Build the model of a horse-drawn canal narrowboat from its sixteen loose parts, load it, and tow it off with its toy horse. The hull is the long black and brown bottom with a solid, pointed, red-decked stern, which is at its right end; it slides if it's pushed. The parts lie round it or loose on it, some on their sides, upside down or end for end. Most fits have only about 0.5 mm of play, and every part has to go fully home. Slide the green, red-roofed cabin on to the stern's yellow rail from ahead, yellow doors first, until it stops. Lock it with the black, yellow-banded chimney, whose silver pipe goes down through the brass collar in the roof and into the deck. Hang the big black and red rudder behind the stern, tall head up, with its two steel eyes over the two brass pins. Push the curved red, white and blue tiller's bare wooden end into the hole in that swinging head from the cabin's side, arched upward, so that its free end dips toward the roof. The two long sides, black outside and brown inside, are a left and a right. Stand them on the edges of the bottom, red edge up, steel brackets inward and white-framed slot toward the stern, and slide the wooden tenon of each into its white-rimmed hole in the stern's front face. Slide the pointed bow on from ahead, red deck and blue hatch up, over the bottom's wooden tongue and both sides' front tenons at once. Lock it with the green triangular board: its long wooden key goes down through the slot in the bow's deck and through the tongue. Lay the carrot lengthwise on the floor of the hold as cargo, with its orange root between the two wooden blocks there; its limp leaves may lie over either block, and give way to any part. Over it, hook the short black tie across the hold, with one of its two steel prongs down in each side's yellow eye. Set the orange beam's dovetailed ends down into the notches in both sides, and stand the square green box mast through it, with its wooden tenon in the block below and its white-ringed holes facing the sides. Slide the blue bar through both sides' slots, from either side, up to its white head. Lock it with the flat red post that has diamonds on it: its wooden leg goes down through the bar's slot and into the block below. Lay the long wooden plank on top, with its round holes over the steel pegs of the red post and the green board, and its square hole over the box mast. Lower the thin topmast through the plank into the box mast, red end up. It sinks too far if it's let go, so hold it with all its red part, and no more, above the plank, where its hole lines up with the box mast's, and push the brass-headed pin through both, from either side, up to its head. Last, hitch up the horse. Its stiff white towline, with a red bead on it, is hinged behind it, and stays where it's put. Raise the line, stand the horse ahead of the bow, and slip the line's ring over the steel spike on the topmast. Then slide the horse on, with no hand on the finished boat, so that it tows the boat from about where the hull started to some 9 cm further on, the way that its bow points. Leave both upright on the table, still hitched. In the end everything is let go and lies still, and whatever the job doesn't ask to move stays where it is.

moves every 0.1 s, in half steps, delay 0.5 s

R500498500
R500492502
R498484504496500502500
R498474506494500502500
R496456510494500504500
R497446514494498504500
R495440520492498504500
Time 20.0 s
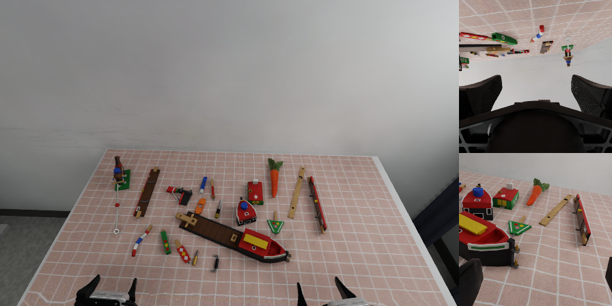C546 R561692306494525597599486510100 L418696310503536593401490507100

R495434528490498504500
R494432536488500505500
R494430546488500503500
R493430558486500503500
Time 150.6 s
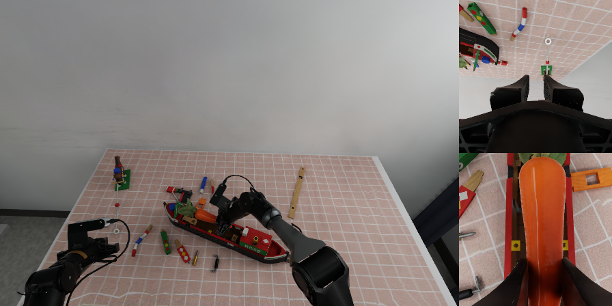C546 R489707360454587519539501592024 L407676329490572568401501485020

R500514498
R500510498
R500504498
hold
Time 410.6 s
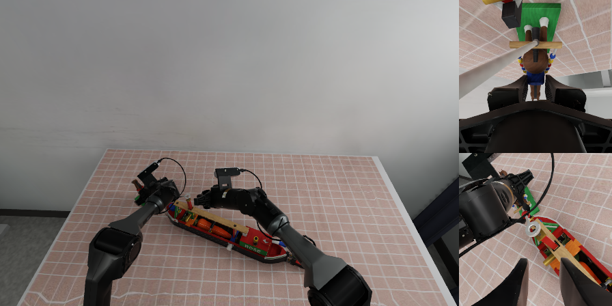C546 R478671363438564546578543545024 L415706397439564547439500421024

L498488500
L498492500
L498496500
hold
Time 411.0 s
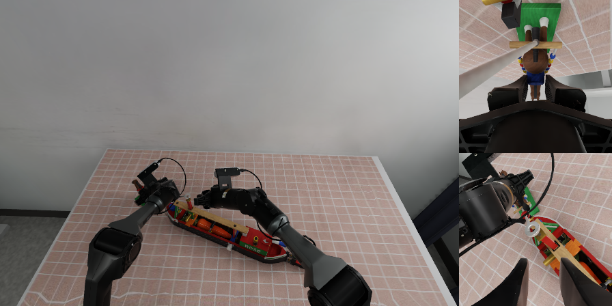C546 R478671363438564546578543545024 L415706396439564547439500421024

hold
hold
L500502500502500502490
L500502502
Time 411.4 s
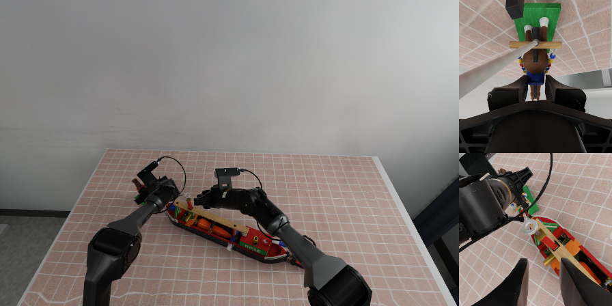C546 R478671363438564546578543545024 L415704397440564548439501421024

L500504504502502504490
L498504504502502506490
L498504502502502506490
L498508502502502506490
L500510500
L502510500
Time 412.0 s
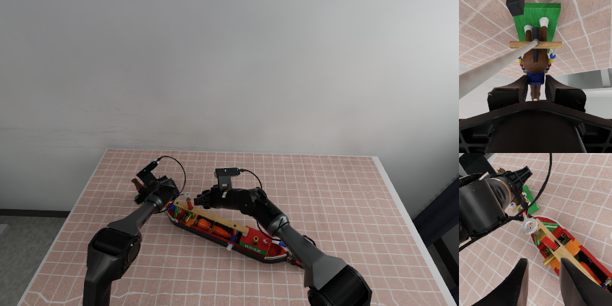C546 R478671363438564546578543545024 L415704397439564548439502421024

L504510500
L504510500
L504510500
L504508502
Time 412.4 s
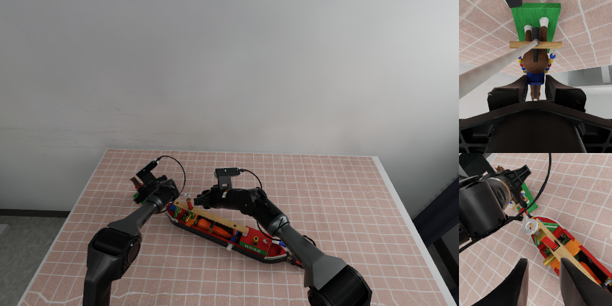C546 R478671363438564546578543545024 L414703397438561549439502421024

L504508502
L502506502
L502504500
hold
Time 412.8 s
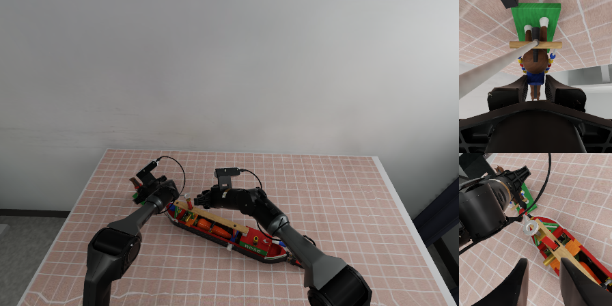C546 R478671363438564546578543545024 L414703397437560549439501421024

hold
hold
hold
hold
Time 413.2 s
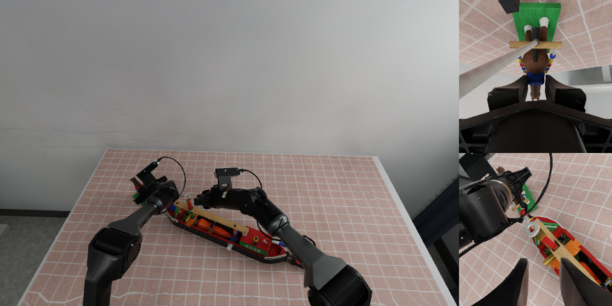C546 R478671363438564546578543545024 L414704397437560549439501421024

L498502500
L498502502502500502490
L498502504
L498504504
L498504502502500504490
L498502502
L496500502504500506490
L496498502504500506490
L496498502
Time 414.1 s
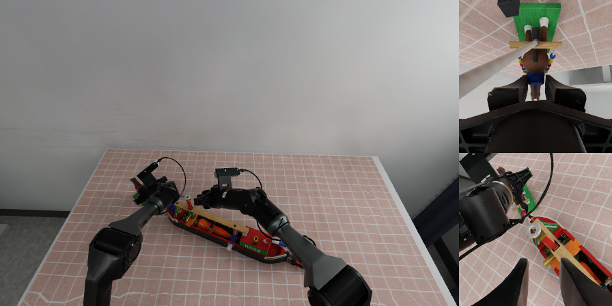C546 R478671363438564546578543545024 L414705397437560550439501421024

hold
hold
hold
hold
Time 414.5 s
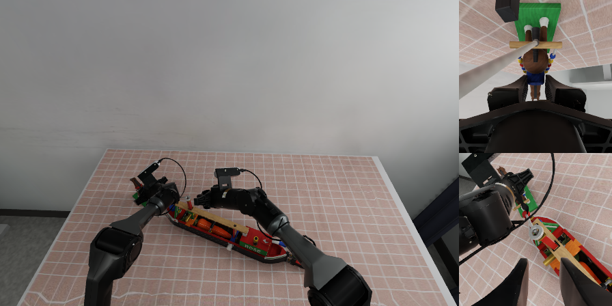C546 R478671363438564546578543545024 L413705398436557551439501421024

R534494506502506498500
R571490511504510494500
R603484511504516490500 L472500501500494500490
R621478512505520488500 L444502505500490498490
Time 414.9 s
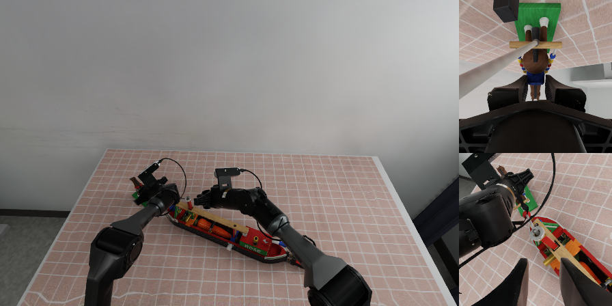C546 R478671363438564546578543545024 L413705398435556552438501421024

R636480501505522486500 L430502507500488498490
R646486493503524486500 L422500512500488498490
R651492483503524484500 L416502512498488498490
R653496474501526484500 L402506509494486500490
R650500465501526482500 L392512505492482500490
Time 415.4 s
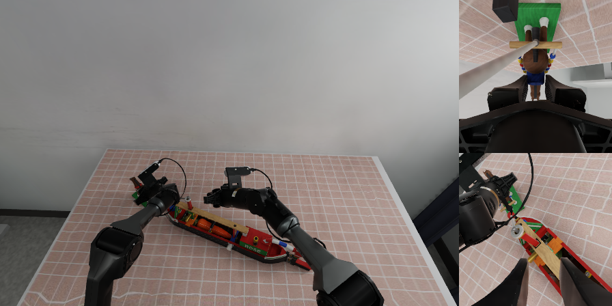C546 R488669364443565551582540541024 L412705398435556551439501421024

R648502457501526482500 L388516504490478500490
R646506447501526482500 L382518502490474502490
R643510439499528482500 L374520498490470502490
R637518429499528480500 L369522490490468504490
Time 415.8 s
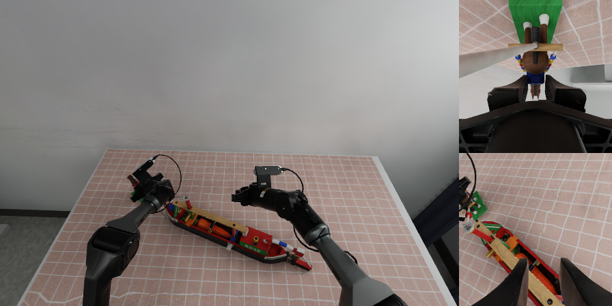C546 R512666363455567560590532531024 L408703402437557552440506421024

R632522423497528480500 L369524486490466504490
R626528416495530480500 L377524484490466504490
R622530410495530480500 L385524482490468502490
R611536404495530482500 L395524481490470502490
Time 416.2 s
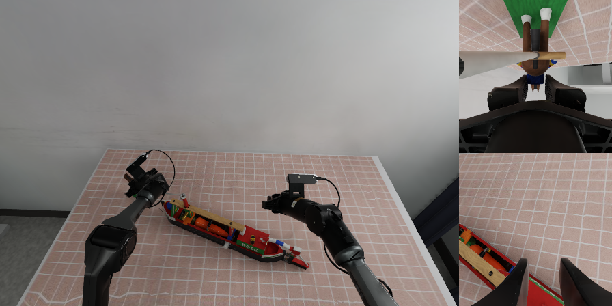C546 R537666356472569567596523517024 L402702406436558550443508418024

R603540403493530482500 L403526481490472500490
R586540408493526484500 L415526480490478500490
R574538414493524484500 L423526480490482502490
R545526446494514490500 L429526479492486502490
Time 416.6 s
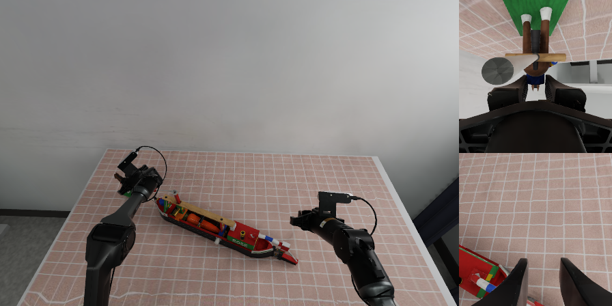C546 R559669343490571570599513501024 L393702407431558543452507413024

R523514473496506494500 L431526479492486502490
R507506490 L433526479492486502490
R504504494 L433526479492486502490
R502502496 L433526479492486502490
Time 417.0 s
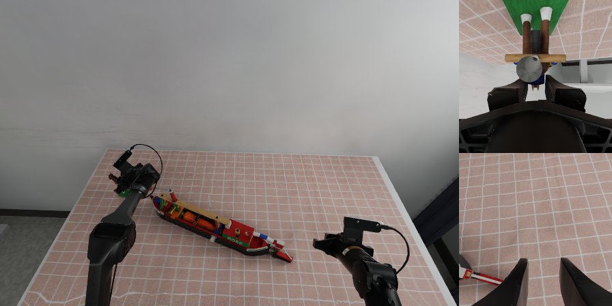C546 R575674328508572569599503484024 L388702408428559537458506409024

R502502496 L431526479492486502490
R502502496 L433526479492488502490
L433526479492488502490
L433526479492486502490
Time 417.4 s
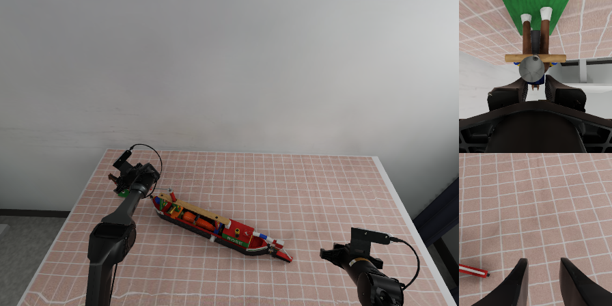C546 R579676323513573567598500481024 L388702408428559537459506409024

L433526479492486502490
L433526479492488502490
L433526479492488502490
L433526479492486502490
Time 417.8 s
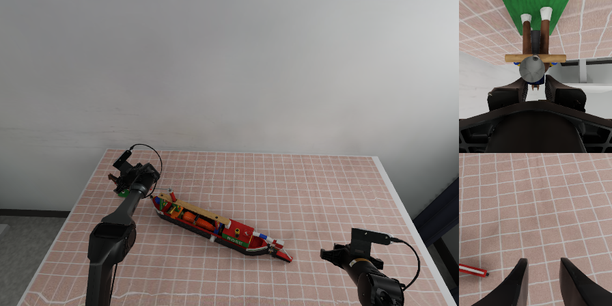C546 R579676323514573567598500480024 L388702408428559537459506409024

L500500500500500500490
hold
L490504498
L486504497
L486504497
L458516492494492500490
L431530485490488502490
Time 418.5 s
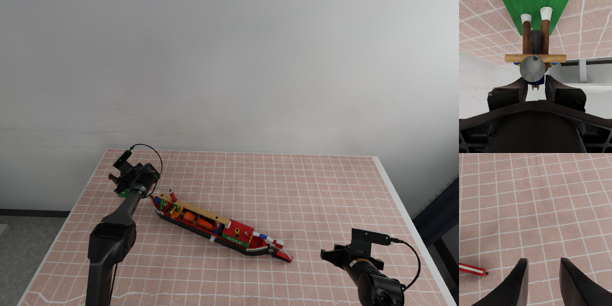C546 R579677323514573567598499480024 L388702408428559537458506409024

L429530485490486502490
L425528488492488502490
L422528492492488500490
L416528494492490500490
L410528494494490502490
L410528494494488502490
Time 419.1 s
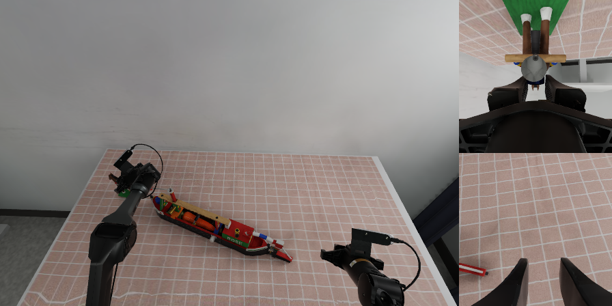C546 R579677323514573567598499480024 L388702408427559536458505409024

L410528496494490502490
L445528491494492502490
L477530485494496502490
L495530484494498502490
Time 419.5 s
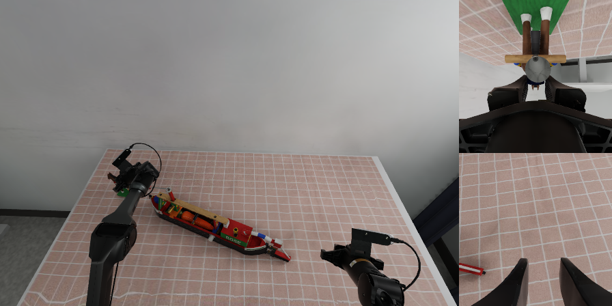C546 R579677323514573567598499480024 L386702409427559535459504409024

L493530486494496502490
L497532484494496496490
L503534482494496492490
L511534481492496492490
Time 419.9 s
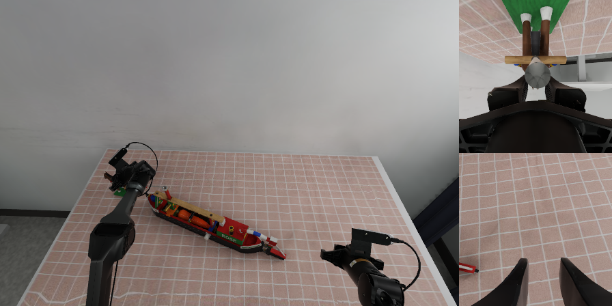C546 R579677323514573567598499480024 L383702410426558535459504409024

L517536481492496490490
L515536481492496492490
L519536481492496490490
L523536481490498491490
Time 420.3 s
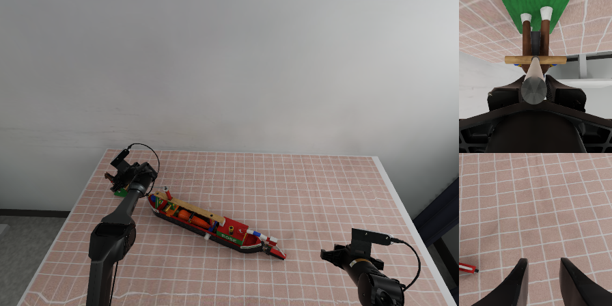C546 R579677323514573567598499480024 L384702409425556536459503409024

L525536481490498491490
L529538479489498489490
L531538480489498489490
L531536480491498488490
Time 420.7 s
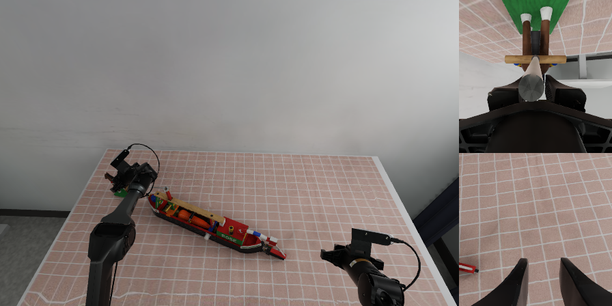C546 R579677323514573567598499480024 L384702409425556536459503409024

L527536483491498488490
L523534485491498488490
L521532487494498490490
L519532487494498490490
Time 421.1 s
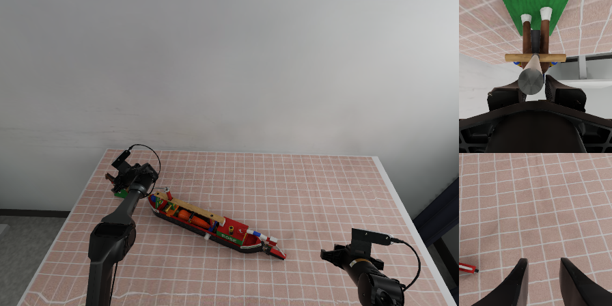C546 R579677323514573567598499480024 L385702408426557535458502409024

L519532487494498490490
L517532487494498490490
L515528489496498492490
L510524492496498494490
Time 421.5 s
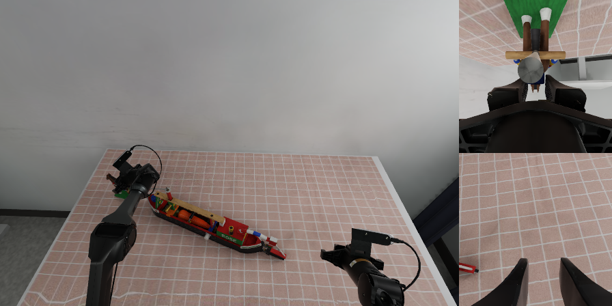C546 R579677323514573567598499480024 L386703408426558535458502409024

L506520494496498496490
L500516496
L498512496
L496510498
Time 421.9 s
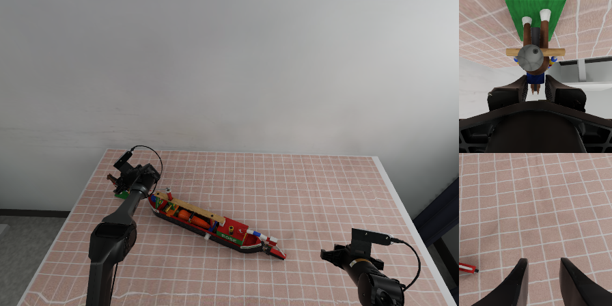C546 R579677323514573567598499480024 L388704407427559534458502409024

L496508500
L496508500
L496506500
L496506500
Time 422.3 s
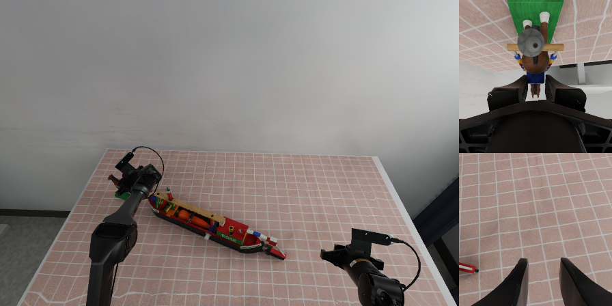C546 R579677323514573567598499480024 L389705406428561534459502409024

L496504500
L496504500
L496504500
L496504500
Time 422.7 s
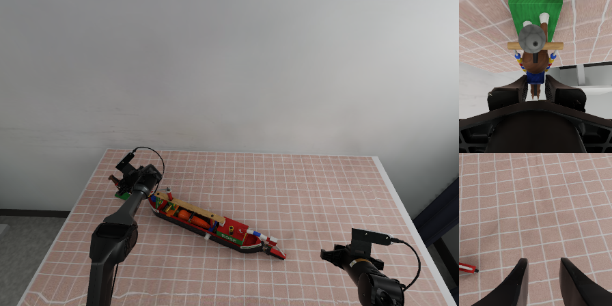C546 R579677323514573567598499480024 L390705406429562533459501409024

L496504500
L496504500
L498504500
L498504500
L498504500
L498504500
L498504500
L496504500
L496504500500500500530
L498502500500500500530
L498500500500500500523
L502478508504502500506
L506476508
L506476508
L506478508
L506458502506504502500
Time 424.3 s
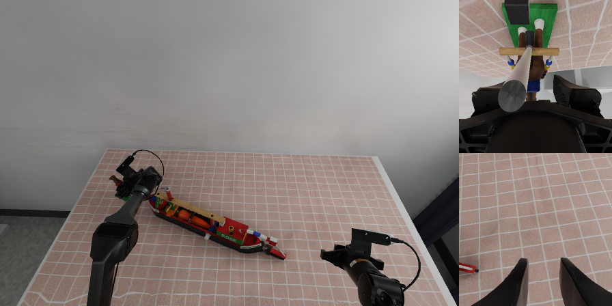C546 R579677323514573567598499480024 L389709405428563530461499408050

L506438496506504502500
L512424493508506500500
L518416491512510499500
L516440493508508500500
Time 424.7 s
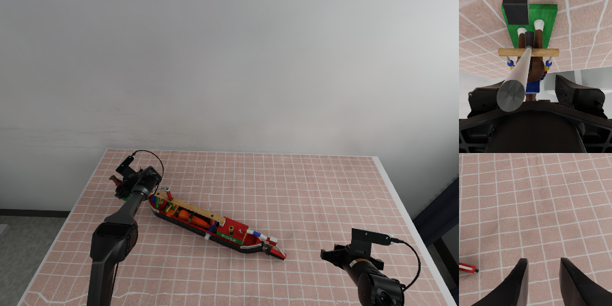C546 R579677323514573567598499480024 L389709405429563530461499408053

L512466497506506500500
L508484502
L506490500
L506486502
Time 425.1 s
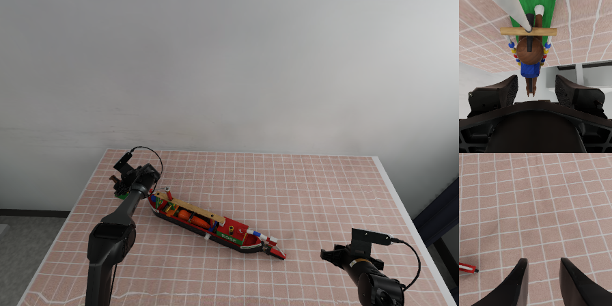C546 R579677323514573567598499480024 L389702404429563533459501409053

L506484502
L504484502
L502490502
L500496500
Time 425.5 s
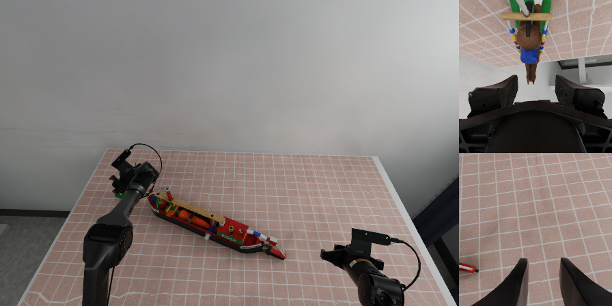C546 R579677323514573567598499480024 L390698403430562535457503410053

hold
hold
hold
hold
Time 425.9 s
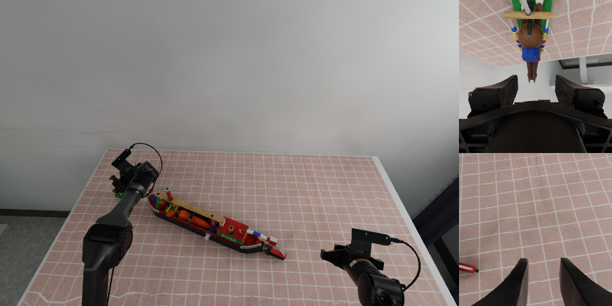C546 R579677323514573567598499480024 L391697403431562536456504410053

hold
hold
hold
hold
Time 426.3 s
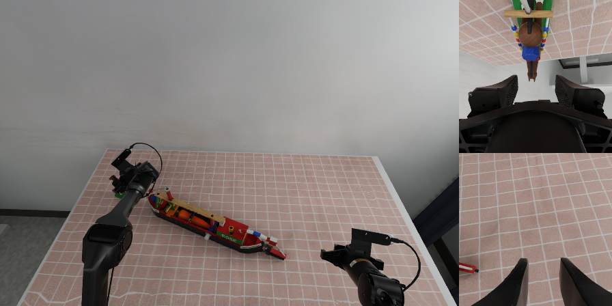C546 R579677323514573567598499480024 L391697403431562537456504410053

hold
hold
hold
hold
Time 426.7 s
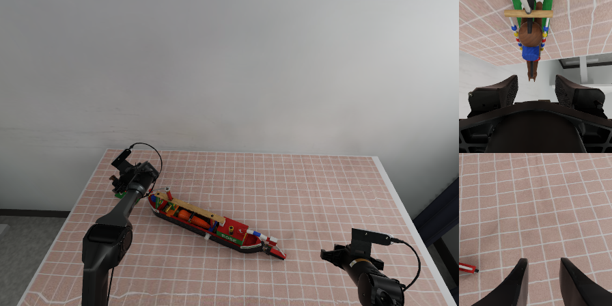C546 R579677323514573567598499480024 L391697403430562537456504410053

hold
hold
hold
hold
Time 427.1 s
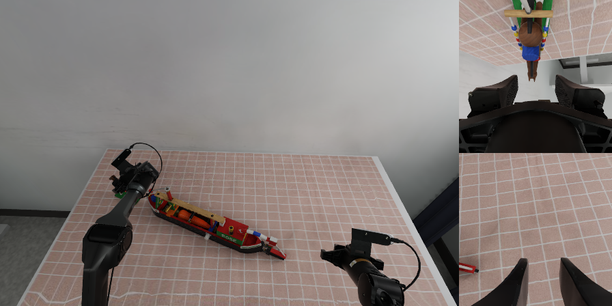C546 R579677323514573567598499480024 L391697403430562537456504410053

done
